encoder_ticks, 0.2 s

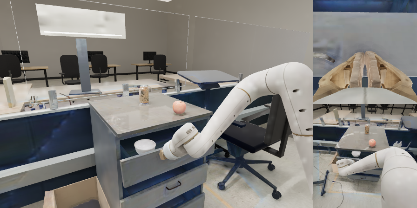R joints 22 24 48 105 -74 67 -69, 624 134 -145, 72 -9 -69, 12 99 0, 0. Camera 51 634 350, 75 -60 -28, -62 -78 1
2297,2321,2597,3241,1201,2812,1258,0

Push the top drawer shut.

2300,2329,2586,3227,1192,2813,1255,0
